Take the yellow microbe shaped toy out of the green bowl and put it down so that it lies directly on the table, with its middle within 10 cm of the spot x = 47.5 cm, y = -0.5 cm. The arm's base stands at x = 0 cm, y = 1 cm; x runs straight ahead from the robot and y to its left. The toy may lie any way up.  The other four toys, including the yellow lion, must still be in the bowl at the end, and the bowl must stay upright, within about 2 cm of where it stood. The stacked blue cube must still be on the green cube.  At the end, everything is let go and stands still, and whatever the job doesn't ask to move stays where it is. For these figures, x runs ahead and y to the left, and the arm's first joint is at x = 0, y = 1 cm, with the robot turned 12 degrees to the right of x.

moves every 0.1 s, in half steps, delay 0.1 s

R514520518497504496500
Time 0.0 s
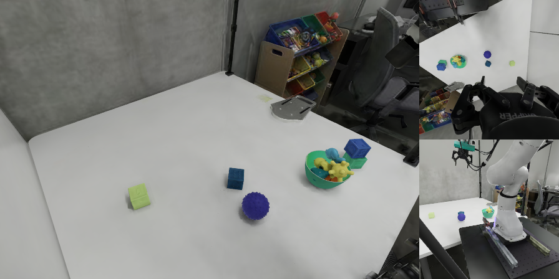C541 R556528313472593523407479469088e662466216

R528538536495510491500
R528536538495510491500
R534546549495510491500
R538550555495510491500
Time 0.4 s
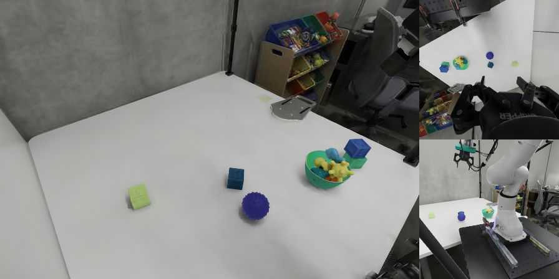C541 R559533316475594522406481473088e660465217

R545558564495510491500
R536546555499508494500
R535548557499508494500
R535550557499506494500
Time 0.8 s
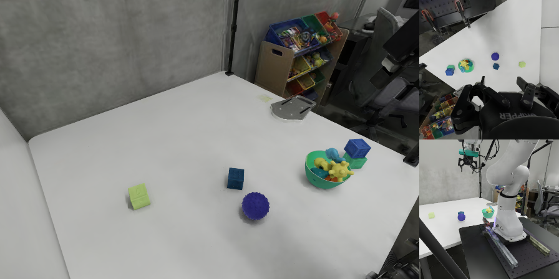C541 R565541323480596519404484479088e656463221

R543558564499508492500
R534546552499504494500
R536550555499504494500
R537554557499504494500
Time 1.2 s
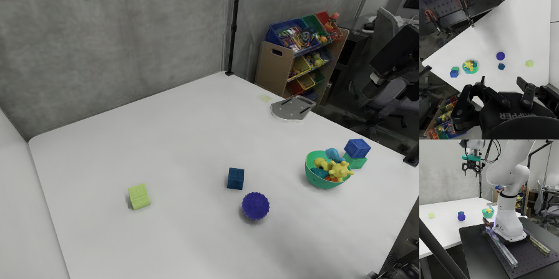C541 R571549330485597518402487484088e652461226

R543562564497506492500
R534550552499504494500
R534554554499504494500
R535556557499504492500
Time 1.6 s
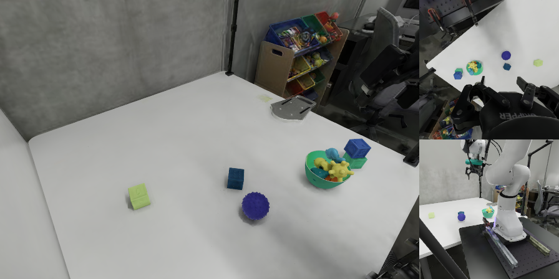C541 R575557336488598516401490488088e649459232

R541564561497506492500
R534552550497504494500
R532556552497506494500
R534558554497506494500
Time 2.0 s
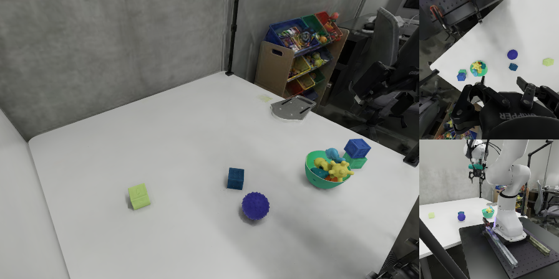C541 R581566342492599514401493492088e645458239

R537564561497508492500
R528550552499508494500
R526554554499508494500
R525558555497510494500
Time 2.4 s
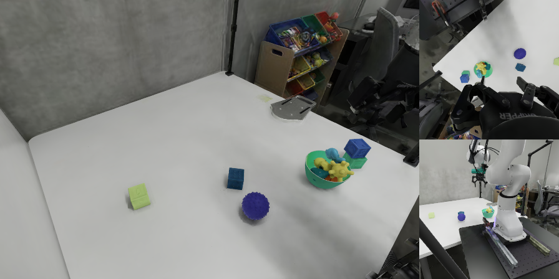C541 R587575348496599512400497495088e642457248

R531566558497512492500
R524554551497510494500
R524560551497510494500
R524566553497510494500
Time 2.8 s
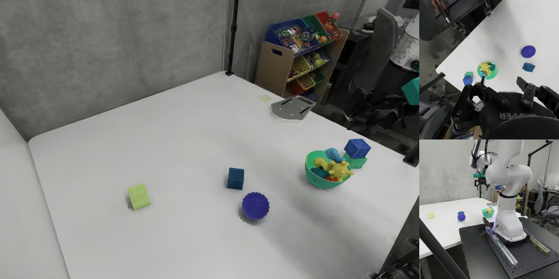C541 R592584353501600509400501499088e640458258

R529574556497512494500
R522560549499510494500
R522566547499510494500
R522570547499510494500
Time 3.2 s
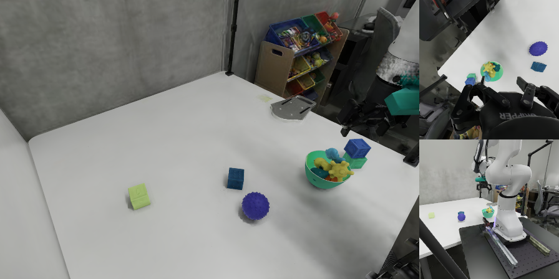C541 R596593358505600507400505503088e638459269

R524578547497512494500
R519564543498510496500
R519570541497510494500
R517570538499510494500
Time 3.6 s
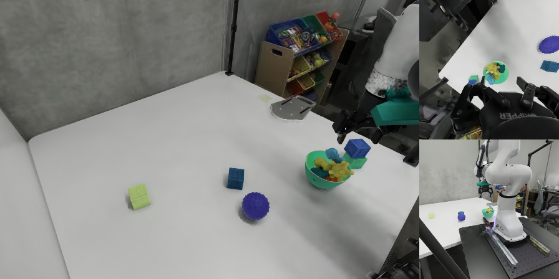C541 R600604361508600504401508507088e636463279

R516568534499510494500
R514564532499510494500
R507546527500508496500
R503538525500506496500
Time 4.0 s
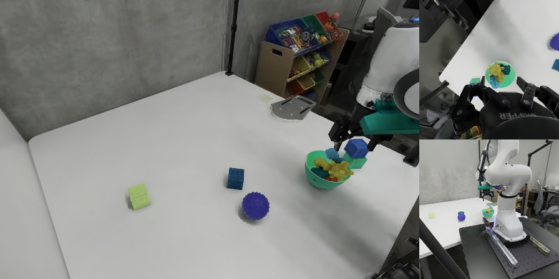C541 R603613364512599501401511510088e635467288

R501530522500506496500
R502526520503506494500
R502524518503506494500
R502522516502506496500
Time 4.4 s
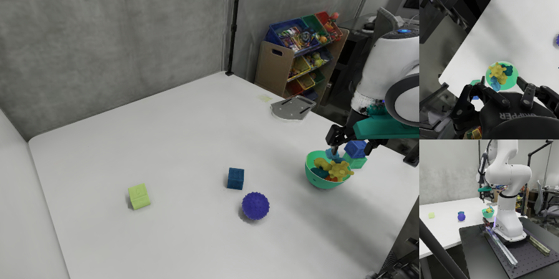C541 R604618365513599499402513513088e634470293

R502520516500506496500
R502520516500506496500
R504520517502504496500
R502514514502504496500
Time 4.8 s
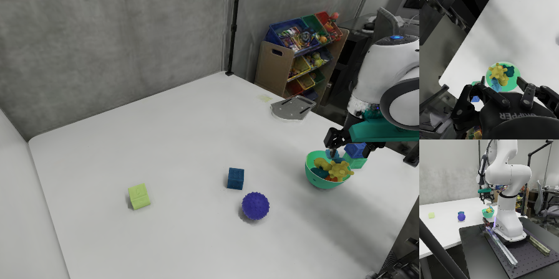C541 R604621365514599498402514515088e633471296

R502508514
R500502514
R500498514
R500498514
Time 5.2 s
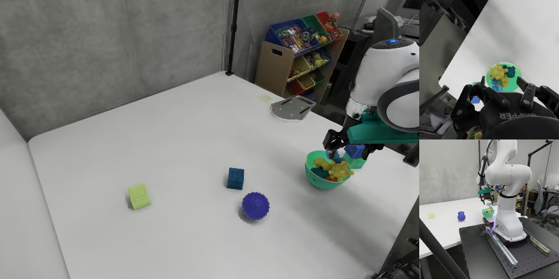C541 R605623365515599497402515515088e633472297

R500498514
R499498510
R499500506
hold
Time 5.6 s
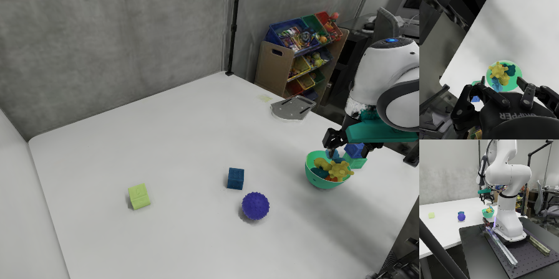C541 R605622367516599499403516516088e633472297

hold
hold
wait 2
R503528504
R507556509500504500500
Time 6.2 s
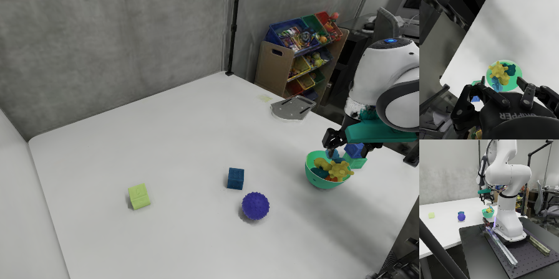C541 R605623367516599499403516516088e632474298

R511580509500506500500
R511594507498508500500
R507588505498506500500
R505574505
